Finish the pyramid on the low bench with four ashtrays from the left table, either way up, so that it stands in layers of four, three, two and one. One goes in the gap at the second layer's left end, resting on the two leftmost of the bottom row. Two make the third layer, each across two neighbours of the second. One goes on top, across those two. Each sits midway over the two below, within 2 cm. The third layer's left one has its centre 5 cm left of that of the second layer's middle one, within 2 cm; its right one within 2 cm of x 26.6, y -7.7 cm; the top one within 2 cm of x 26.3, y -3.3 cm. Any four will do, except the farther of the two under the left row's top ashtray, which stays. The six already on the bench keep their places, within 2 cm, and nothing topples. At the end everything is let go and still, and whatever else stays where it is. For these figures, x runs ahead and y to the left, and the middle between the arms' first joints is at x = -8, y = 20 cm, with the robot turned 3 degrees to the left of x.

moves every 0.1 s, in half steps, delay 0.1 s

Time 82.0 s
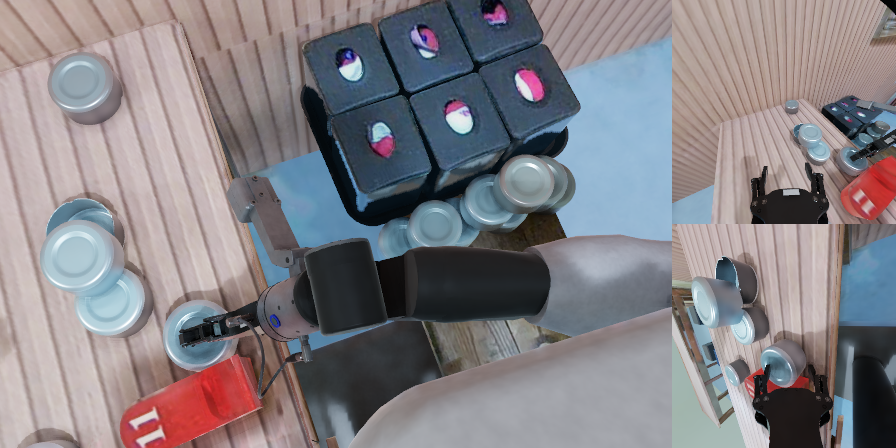C578 R466708261445583489581556517070e582662269 L405671249501557582600503497070e472646151

R533510515e526488523
R535510517e527486524
R534510521
R534510518
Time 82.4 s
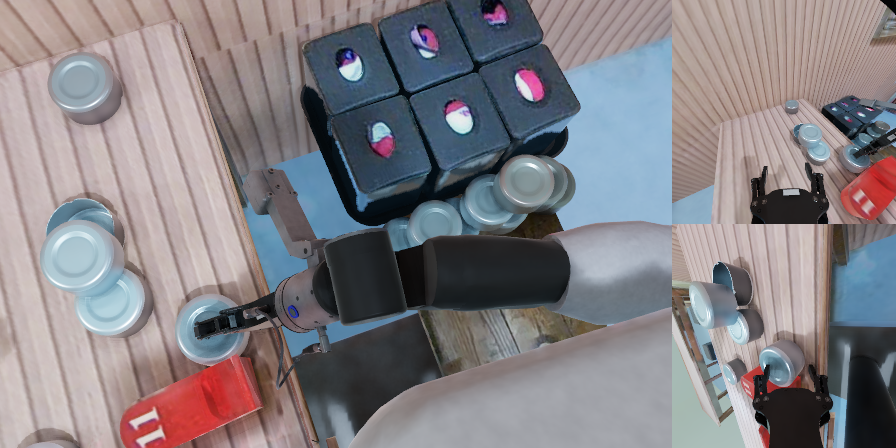C578 R470708263445583488581556517071e587660272 L405671249501557582600503497070e472646151

R534510518
R535510519
R534510518
R533510515e526486515
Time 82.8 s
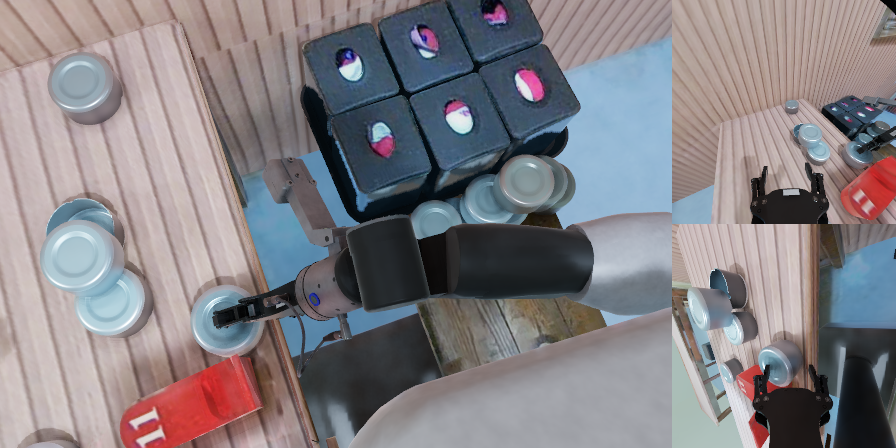C578 R475708267445583489581556518071e592659273 L405671249501557582600503497070e472646151

R533510515e525484517
R532510517
R529510515
R527510514
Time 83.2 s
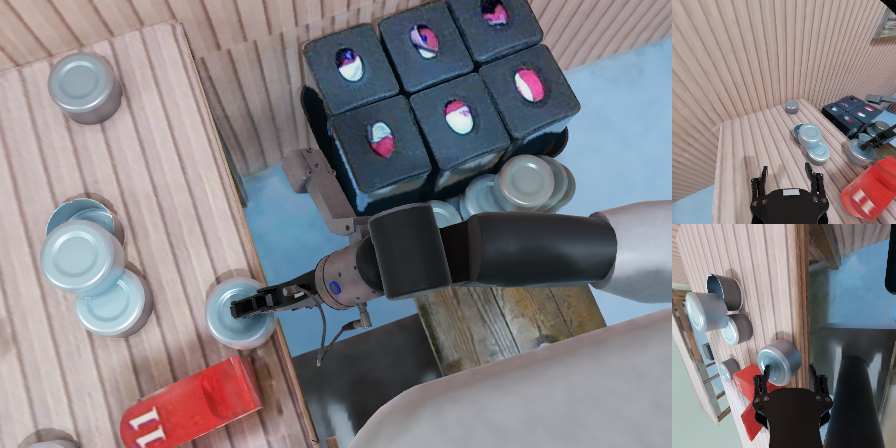C578 R481708269445583488581556518071e597656276 L405671249501557582600503497070e472646151

R527510514
R525510513
R522510510
R517510507
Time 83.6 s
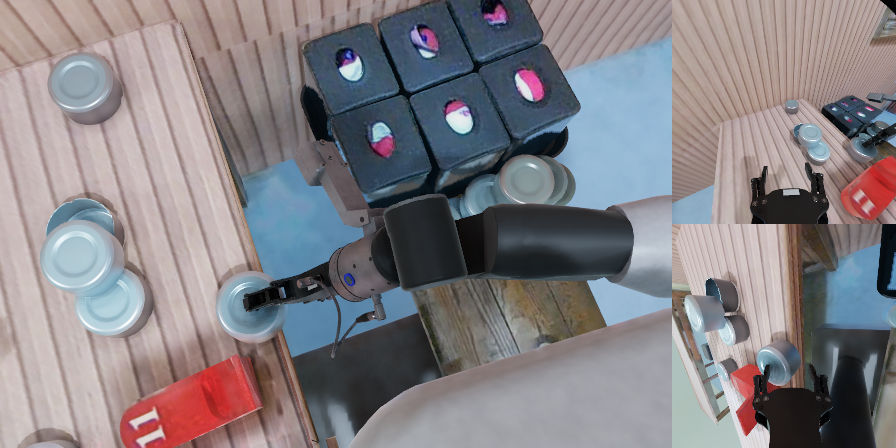C578 R484708272445583489581556518071e601654276 L405671249501557582600503497070e472646151

R511500502496500509500e529490500
R504490501494502523500e547486491
R506498499494502527500
R506508495492502526500
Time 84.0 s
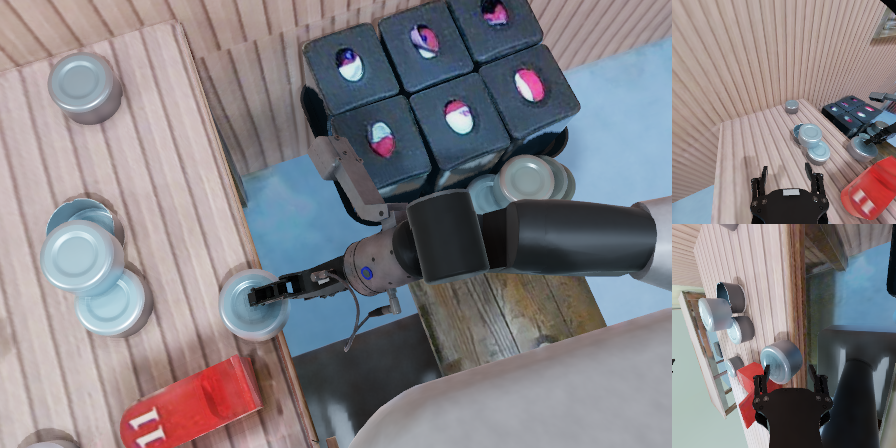C578 R484706272436576487574566516071e607653275 L405671249501557582600503497070e472646151

R508514498494502515500
R507516500496502517500
R501510498495502525500
R507516497494502515500
